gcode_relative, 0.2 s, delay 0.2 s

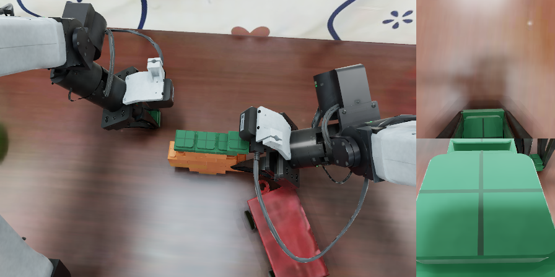R 235 -22 55, 2 85 -53, 100 -3 -1, 30. L 323 142 15, 2 -52 -86, -100 -7 2, 30. Camera 54 4 566, 39 5 -92, 6 -100 -3

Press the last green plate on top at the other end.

T1 G91 G1 X0.0 Y0.0 Z0.0 A0.0 B0.0 C0.0 S0.0
T2 G91 G1 X3.5 Y-1.5 Z35.1 A-0.2 B-2.0 C-0.4 S0.0
